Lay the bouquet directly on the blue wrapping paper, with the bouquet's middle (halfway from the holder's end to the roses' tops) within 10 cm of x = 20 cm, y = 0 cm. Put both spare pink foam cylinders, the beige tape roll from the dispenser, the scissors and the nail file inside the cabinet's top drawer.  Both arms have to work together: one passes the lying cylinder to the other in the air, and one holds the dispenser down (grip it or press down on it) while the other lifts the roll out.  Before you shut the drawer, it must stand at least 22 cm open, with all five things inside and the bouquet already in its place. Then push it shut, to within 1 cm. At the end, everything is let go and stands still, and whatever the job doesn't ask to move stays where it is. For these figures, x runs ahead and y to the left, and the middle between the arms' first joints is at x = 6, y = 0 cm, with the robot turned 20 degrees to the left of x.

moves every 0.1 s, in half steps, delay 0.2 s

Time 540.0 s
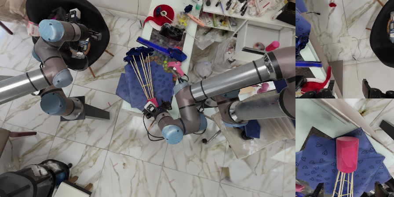C580 R508717283479582554407500463087 L427689378524582552409500542053

hold
hold
hold
hold
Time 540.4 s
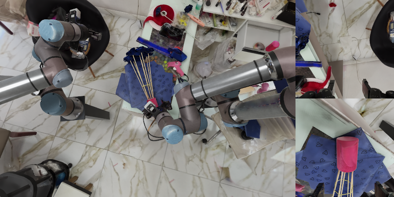C580 R508717283479582554407500463087 L427689378524582552409500542053

hold
R502502506498500498500
R505504520498502494500
R514508545497502488500
R527514571493502482500
R541518598489502473500
R556524619485502469500
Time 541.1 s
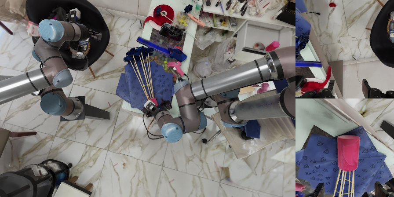C580 R509717288483583552407503464087 L427689378524582552409500542053

R572528634480502465500
R588534640476500463500
R604538639470500465500
R616542634466498466500
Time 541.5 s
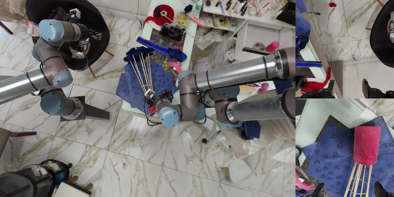C580 R515720301493588547407512464087 L427689378524582552409500542053

R622544622461498472500
R627546608457496476500
R626548592455496484500
R621548576456496490500
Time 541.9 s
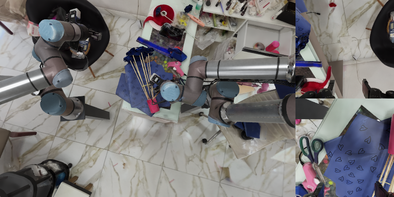C580 R531725319507594532410520461087 L427689378524582552409500542053

R611548559458496498500
R600546545460494504500
R586542534464494508500
R573540525469494513500
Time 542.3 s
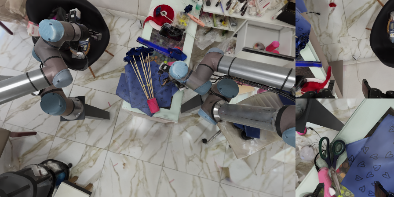C580 R543730327509598517411516457087 L427689378524582552409500542053

R559536519475496513500
R545530514479496513500
R534526510485498513500
R522518505490498510500
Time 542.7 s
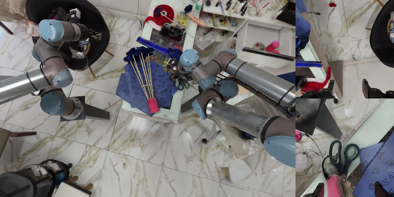C580 R552734330504600505412506454087 L427689378524582552409500542053

R514512503494498508500
R508508500
R504506500
R502504498
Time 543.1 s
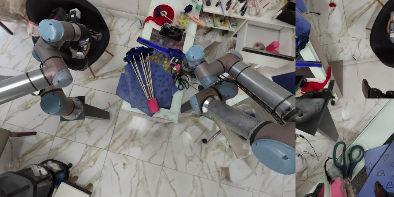C580 R555736331500600501412501453087 L427689378524582552409500542053

hold
hold
hold
hold
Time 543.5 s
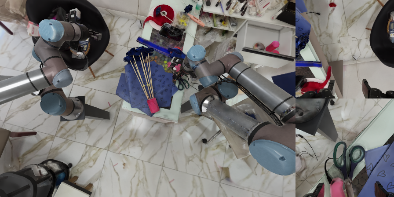C580 R555737331500600500412500452087 L427689378524582552409500542053

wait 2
R504510496500500500477
R506520490500500500477
R511530486500500500477
R513536485
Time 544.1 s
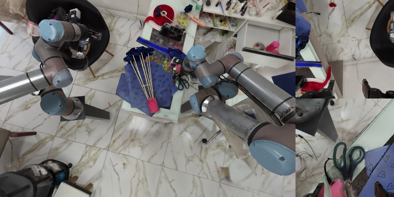C580 R555738330500600500412500452087 L427689378524582552409500542053

R511530488500502500488
R506534492
R504536496
R502542498
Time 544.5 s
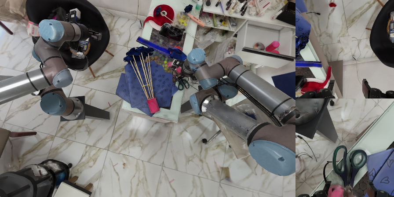C580 R556741329500600500412500453064 L427689378524582552409500542053

R502546500
R500548500
R500542500
R500534502
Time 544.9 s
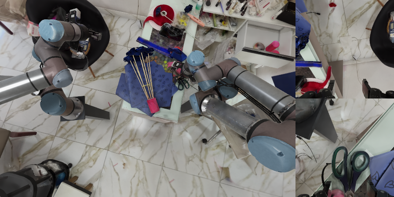C580 R557747328500600500412500453065 L427689378524582552409500542053

R500526500
R500520502
R500518502
R500512502500500500460
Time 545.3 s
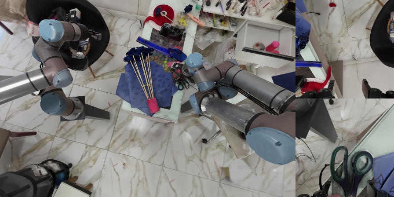C580 R557751328500600500412500453065 L427689378524582552409500542053

R500508502500500500460
R500504500500500500460
hold
R500502500500500500460
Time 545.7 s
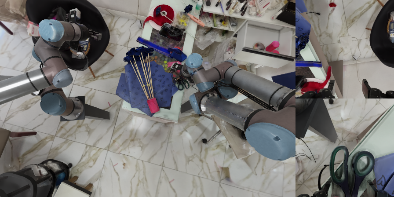C580 R557752328500600500412500453054 L427689378524582552409500542053

R500500500500500500460
R500500500500500500460
R500500500500500500460
hold
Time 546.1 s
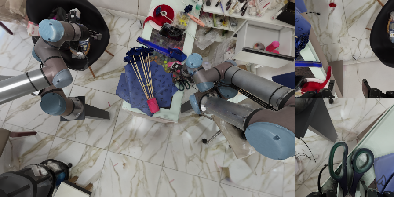C580 R557752328500600500412500453040 L427689378524582552409500542053

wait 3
R500488500
R500476500
R500464500
R500456502
R500452502
R500450502
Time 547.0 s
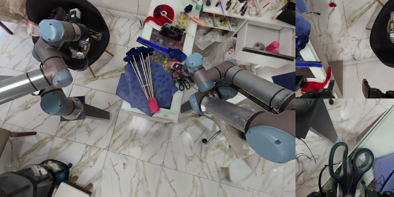C580 R557749328500600499412500453040 L427689378524582552409500542053

R500448502
R498454502
R498452502
R498452502
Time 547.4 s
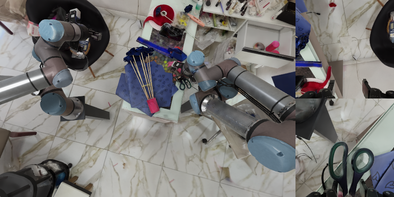C580 R557743328500600499412500453040 L427689378524582552409500542053

R500450502
R500450502
R500448502
R500448502
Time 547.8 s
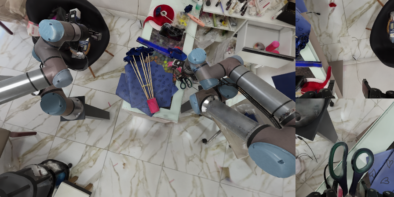C580 R557738328500600499412500453040 L427689378524582552409500542053

R500448502
R498454502
R498466500
R498476500
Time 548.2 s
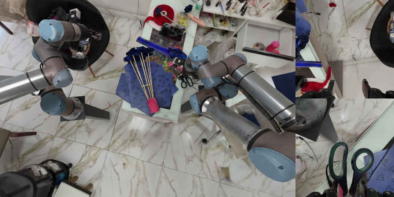C580 R557733328500600499412500453040 L427689378524582552409500542053

R500486500
R500492500
R500494500
R498496502
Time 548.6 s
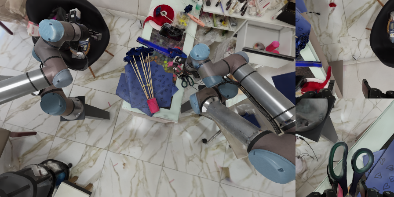C580 R557730328500600499412500453040 L427689378524582552409500542053

R498496502
hold
hold
hold
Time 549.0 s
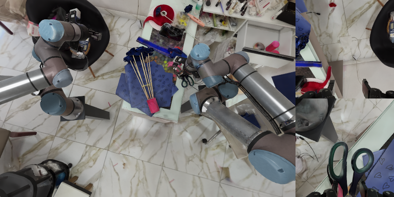C580 R557730329500600500412500453040 L427689378524582552409500542053

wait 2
R502498506
R503492526500504500490
R505482560500508500490
R513470603500514500490
R525458649500522500490
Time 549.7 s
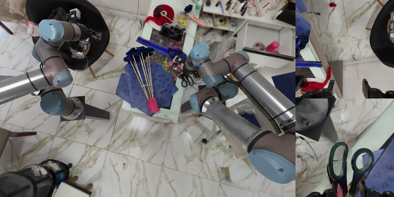C580 R557729330500600500412500453040 L427689378524582552409500542053

R545452692500526500490
R575448734500532500490
R569460691500526500490
R602464713500530500490
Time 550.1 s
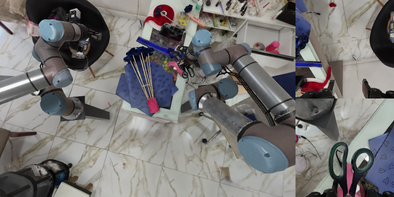C580 R561723352500600499407499463040 L427689378524582552409500542053

R643468733500534500490
R625478688500528500490
R674482710502532500490
R639490653502524500490
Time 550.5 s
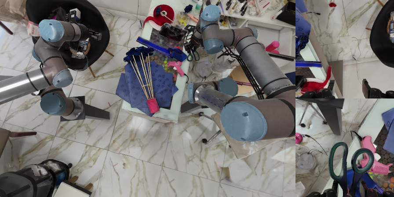C580 R572719375500600499404499473040 L427689378524582552409500542053

R694496675502528498490
R656500629500522498490
R721508649500528498490
R677510610500522500490
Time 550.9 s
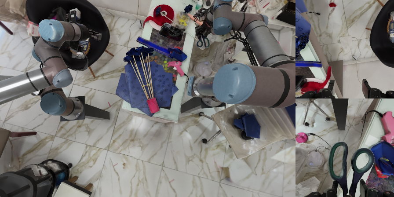C580 R590718395500600500401500484040 L427689378524582552409500542053

R745520622500528500490
R694518589500522500490
R760530590500528500490
R705526564500522500490
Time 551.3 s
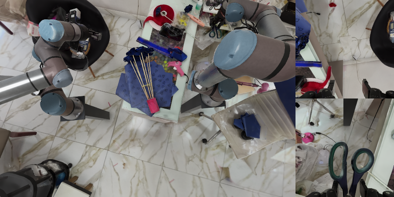C580 R614720410500600500400500494040 L427689378524582552409500542053

R768540557500526500490
R708532538500520500490
R765546524500526500490
R706536512500520500490
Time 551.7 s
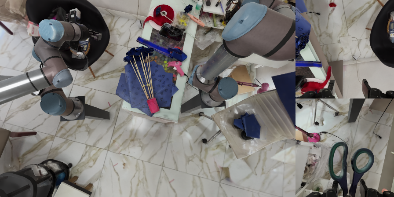C580 R642724419500600500400500503040 L427689378524582552409500542053

R752550496500524500490
R779560475500526500490
R730550473500520500490
R738556455500522500490
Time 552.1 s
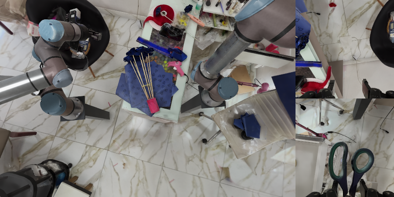C580 R669729421500600500401500512040 L427689378524582552409500542053

R723556444500520500490
R703554439500518500490
R663544444500516500490
R612532457500510500490
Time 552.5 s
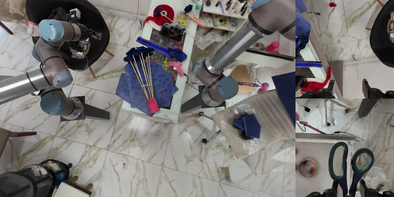C580 R697736416499600500402499521040 L427689378524582552409500542053

R567518471500506500490
R539510482
R521504489
R512502493
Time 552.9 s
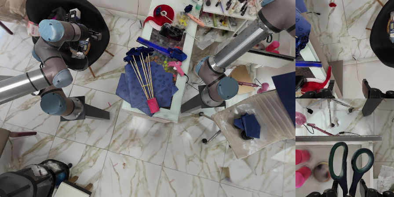C580 R710739412499600500403499524040 L427689378524582552409500542053

R508500494
R506500494
R504500496
hold
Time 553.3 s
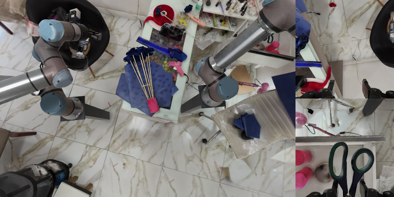C580 R711739411499600500403499525040 L427689378524582552409500542053

hold
hold
hold
hold
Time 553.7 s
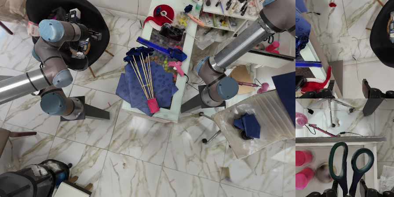C580 R712740411499600500403500525040 L427689378524582552409500542053

R502522506
R511578515
R517656525
R517730531
R511702527
R499730522
R487726515
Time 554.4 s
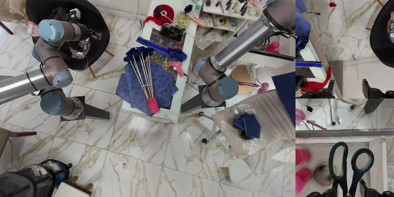C580 R714758413500600500403500525040 L427689378524582552409500542053

R482698509
R482644505
R484590503
R488548503
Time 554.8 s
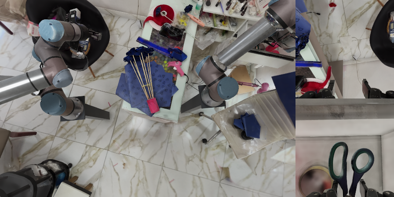C580 R714785415500600500403500525040 L427689378524582552409500542053

R492524504
R494510504
hold
R500494502
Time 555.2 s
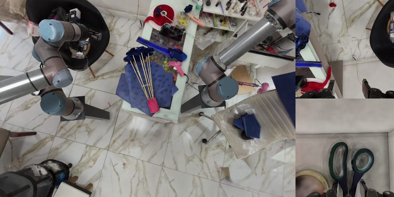C580 R713790415499600500403500525040 L427689378524582552409500542053

R500492500
R502492500
R502492500
R504492500
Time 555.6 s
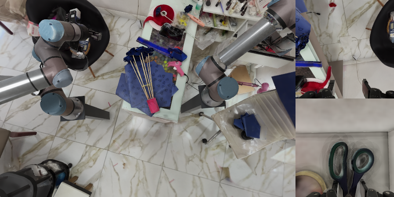C580 R712790415499600500403499525040 L427689378524582552409500542053

R504494500
R502496500
hold
hold
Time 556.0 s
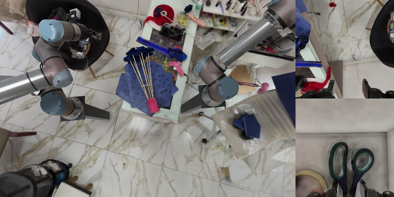C580 R712789415499600500403499525040 L427689378524582552409500542053

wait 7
R500512498
R500518498
R500526498
R500528498
R502524500
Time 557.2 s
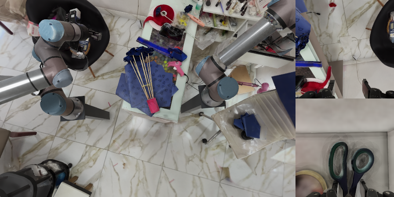C580 R712791415499600500403499525040 L427689378524582552409500542053

R502516500
R502510500
R502504500500500500517
R502502500500500500517
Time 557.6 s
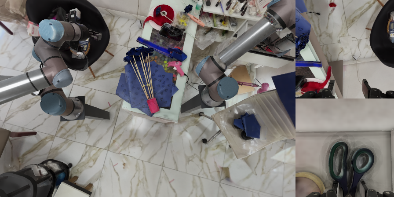C580 R712793415499600500403499525040 L427689378524582552409500542053

R502502500500500500517
R500500500500500500517
R500500498500500500517
hold
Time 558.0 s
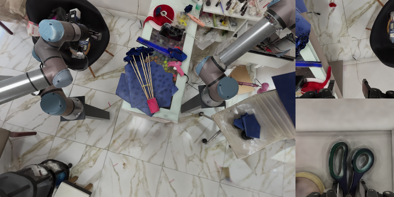C580 R712793415499600500403499525057 L427689378524582552409500542053

hold
hold
hold
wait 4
R502486502
